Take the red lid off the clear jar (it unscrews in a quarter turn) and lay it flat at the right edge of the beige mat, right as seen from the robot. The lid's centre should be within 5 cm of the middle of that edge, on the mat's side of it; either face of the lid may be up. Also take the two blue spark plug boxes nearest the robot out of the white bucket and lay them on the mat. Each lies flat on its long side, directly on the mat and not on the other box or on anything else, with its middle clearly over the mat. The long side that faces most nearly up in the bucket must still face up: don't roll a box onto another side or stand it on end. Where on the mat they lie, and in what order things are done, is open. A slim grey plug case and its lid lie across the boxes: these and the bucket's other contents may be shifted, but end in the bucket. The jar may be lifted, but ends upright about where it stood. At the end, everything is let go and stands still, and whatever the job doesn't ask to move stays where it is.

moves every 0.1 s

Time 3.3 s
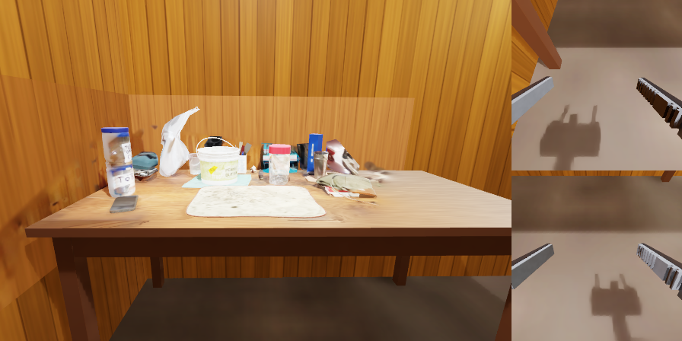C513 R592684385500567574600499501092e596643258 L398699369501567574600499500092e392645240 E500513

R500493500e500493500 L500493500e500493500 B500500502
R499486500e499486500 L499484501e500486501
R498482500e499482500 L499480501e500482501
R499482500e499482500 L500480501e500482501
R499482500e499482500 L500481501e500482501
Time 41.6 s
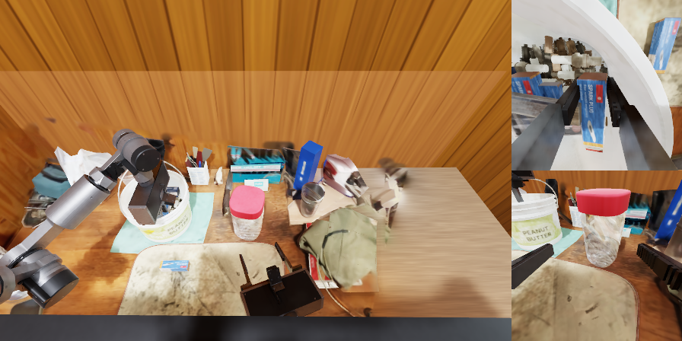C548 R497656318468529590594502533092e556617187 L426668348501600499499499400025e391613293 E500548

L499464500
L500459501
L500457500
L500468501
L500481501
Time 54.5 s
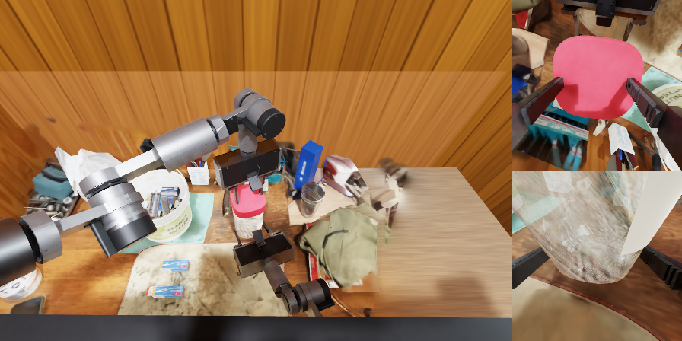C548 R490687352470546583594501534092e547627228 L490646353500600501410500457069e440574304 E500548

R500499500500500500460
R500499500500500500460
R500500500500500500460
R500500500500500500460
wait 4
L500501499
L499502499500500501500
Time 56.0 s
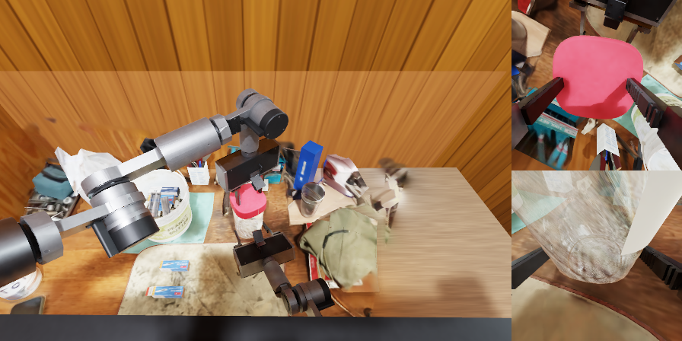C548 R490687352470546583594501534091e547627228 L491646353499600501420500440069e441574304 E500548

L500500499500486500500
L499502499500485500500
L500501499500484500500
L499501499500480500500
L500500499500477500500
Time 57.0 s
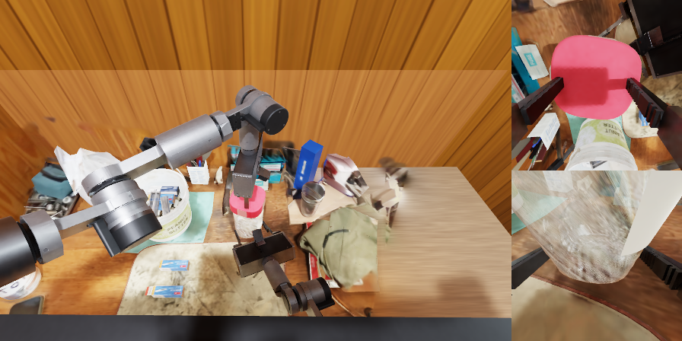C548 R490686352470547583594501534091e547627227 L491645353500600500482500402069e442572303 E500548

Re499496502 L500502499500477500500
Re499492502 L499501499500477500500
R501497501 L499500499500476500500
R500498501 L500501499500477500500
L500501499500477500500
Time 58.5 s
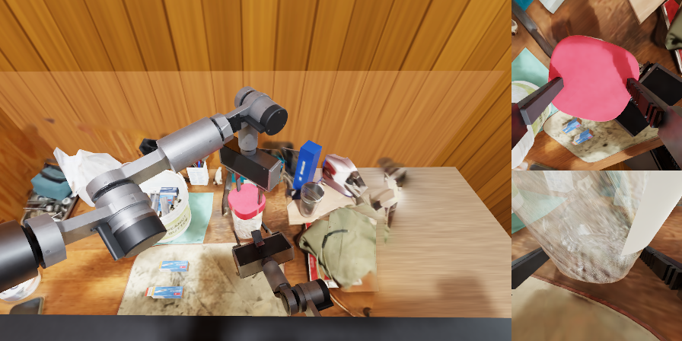C548 R489687352469547583594500534091e546627228 L490646354500600501580500439070e444574302 E500548

L499501498
L499501498
hold
hold
R500499500500500500514 L500496498
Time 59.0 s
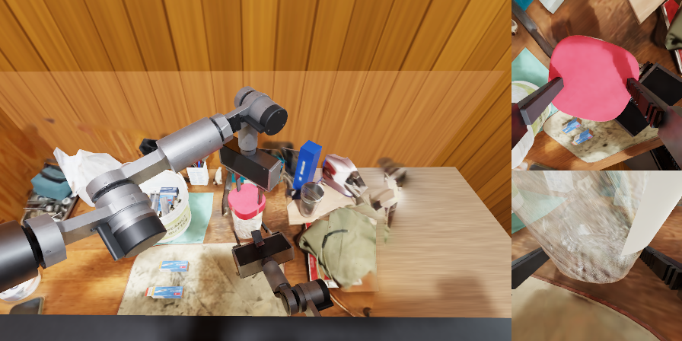C548 R489687352469547583594500534091e546627228 L490646354501600501580500439070e444574302 E500548

L500491498
R502500496 L498485499500502499500
R503500491 L496481501501505498500
R508500479 L490490501502512497465
R512500468 L486498501502518496465
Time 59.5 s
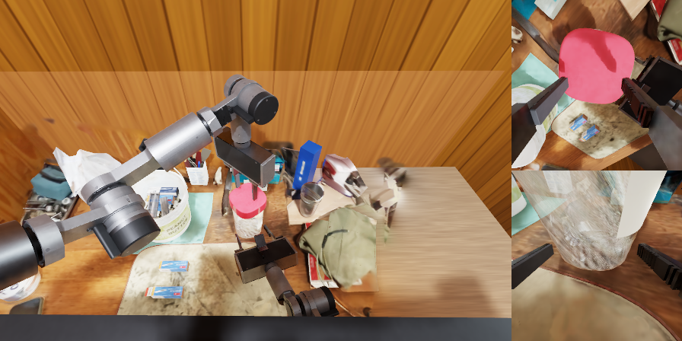C548 R491686348470546584594502533093e548628223 L489640353504600501573498432059e439577304 E500548

R514497470499495498500 L480503501502523495476
R516491476498491498500 L479501503503528494489
R520481486496481496500 L477503501503529494495
R526473495494472494500 L478502501503529493500
R527467503494467492500 L478501501503529493500
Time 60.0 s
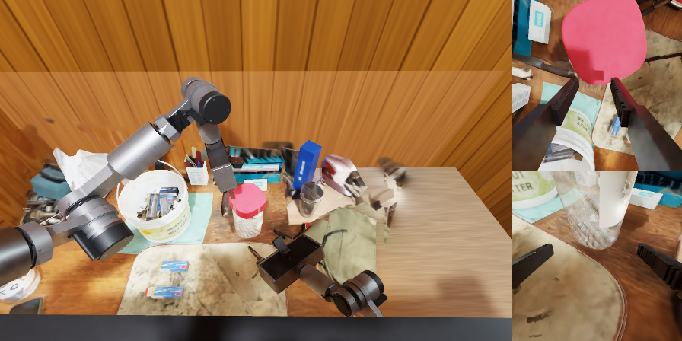C548 R501677337447555565578502562093e586637233 L477641354517599500523496403035e422590306 E500548

R526463508494466493500 L477501502504528493500
R516460517495466491460 L481504501503525494500
R508458526495467488460 L485508500502522496500
R502464524496470489460 L492516500501512498500
R499465527498474491466 L498523500
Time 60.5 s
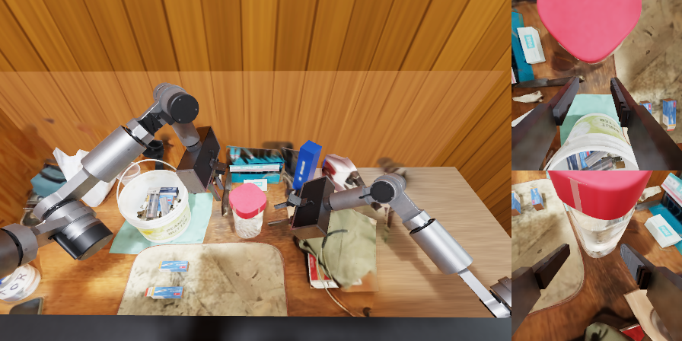C548 R508659346432570524534500594056e607622277 L470644355525597496486499401035e410593307 E500548

R498476518498483494479 L499519499
R497484510499489497491 L501513498
R499494504500494498500 L500507499
L500502499
hold
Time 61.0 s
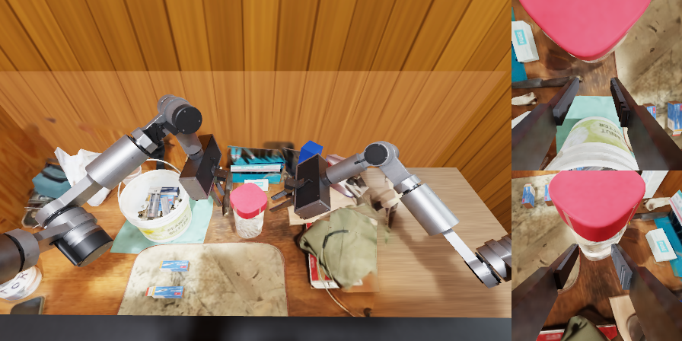C548 R507652351434575510516501599035e601612291 L470651355524597495486499401035e411596306 E500548

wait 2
R495499501 L505500501
R491498503501499500500 L511500503501500500500
R491498502 L514499504
R491498502 L514498503
R493498501 L511497501
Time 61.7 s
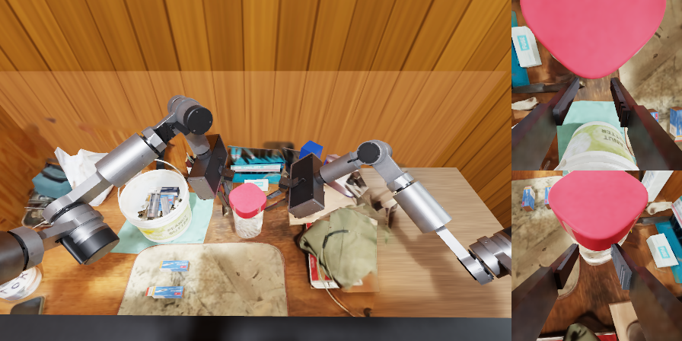C548 R503652352434575509515501599035e598612292 L474651356523597496487499401035e414594306 E500548

R496498500e490503498 L507498500
R498497500e491504497 L505498499
R498494500 L503497499
R499490499 L503491499
R499485500 L503486500
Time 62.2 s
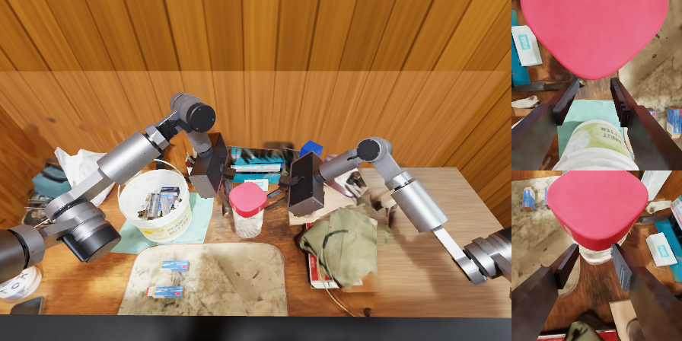C548 R504650352435576509516501599035e596612292 L474649356522597496488499401035e415592307 E500548

R499478500 L503478500
R499472500e492494505 L502471499
R498477500e490497503 L502476500
R498483500 L503482500
R499491500 L503490499
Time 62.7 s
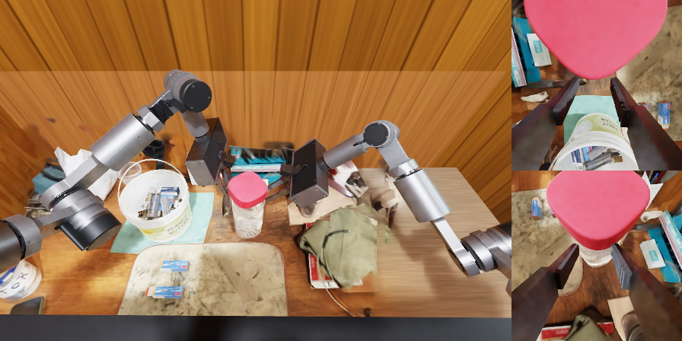C548 R504640352435576509516502599035e594610294 L474639356522597496488499401035e416587309 E500548

R498497500 L503497499
L503499499
L502499499
R499499500 L502499499
R499499500 L503499500
R498498500 L503499500
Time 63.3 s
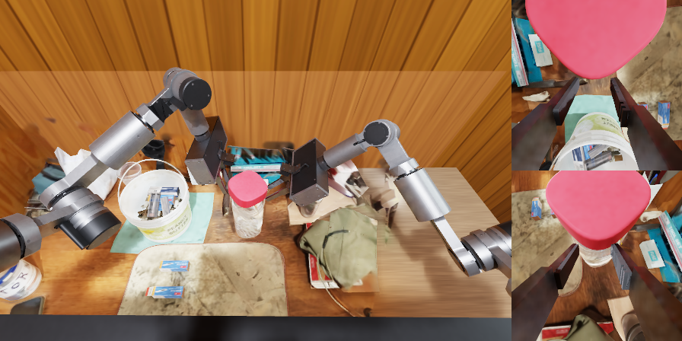C548 R504639352435576509516501599035e593609295 L474638357522597497488499401035e416587309 E500548

R498498499 L503499499
R499499499 L503499499
R499499500 L502499499
R498498500 L502500499
R498498500 L503499499
R498499500 L503499500
R499499500 L503499500
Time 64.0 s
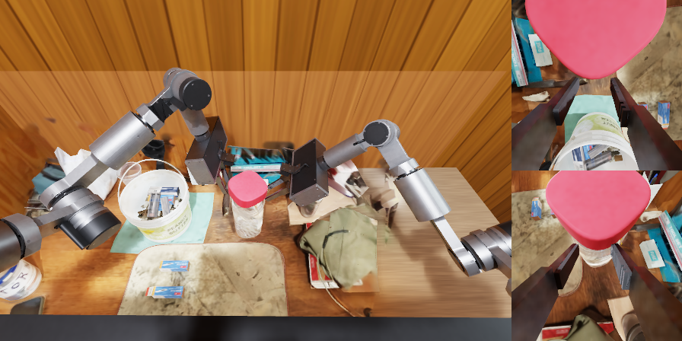C548 R504640352435576509516502599035e593609295 L474638356522597497488499401035e416587309 E500548

R499498499 L503499499
R498498499 L502499499
R498499500 L502499499
R499498500 L503499499
R498498500 L503499499
R498499500 L502499500
R501498493 L505499493
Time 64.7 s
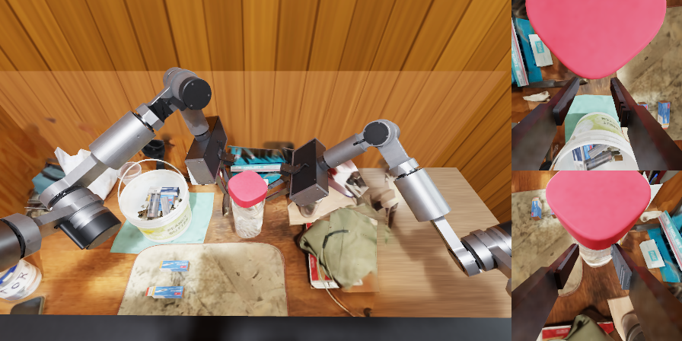C548 R504639351435576509516501599035e594610294 L475637356522597497488499401035e416587309 E500548

R504498486 L508499486
R510499473 L514500473
R515499461 L519500461
R517501456e516522472 L521501455
R518502455e515522470 L521502454500502499500
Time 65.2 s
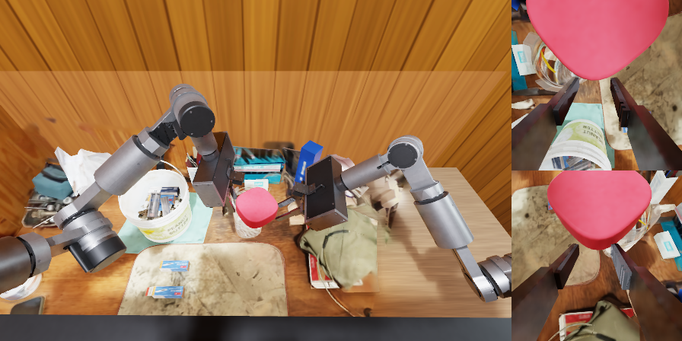C548 R510639336435576509516501599035e601617286 L481637341522597497489500401035e418596304 E500548

R516508457 L520508457
R515514460 L520514459
R514523464 L518523463
R512531468500500500500 L516530467
R511536470 L515536469
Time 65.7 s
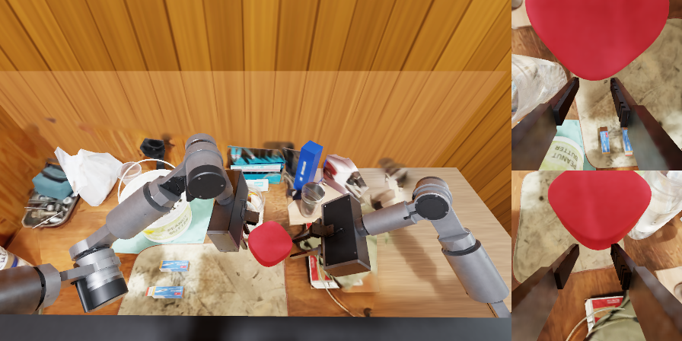C548 R518649315435576509516501599035e611626267 L489647321522598497488500401035e422609294 E500548

R511539471 L515539470500502499500e505530468
R510539472 L515539470e508529464
R510540471 L515540469
R510538473 L514538472
R508535475 L513535475e505520466
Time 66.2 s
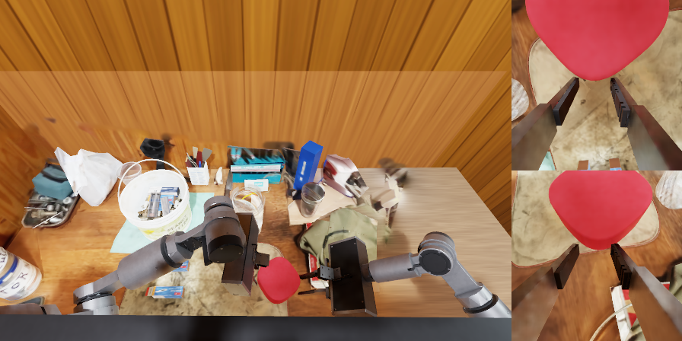C548 R525672299435576509516502599035e621630242 L496671305522598497486500401035e423623278 E500548

R505528483 L509528483e509517466
R503522490 L507522487
R500520496 L505519494
R499519498 L503519497e504507481
R498515499 L503515499e509506479
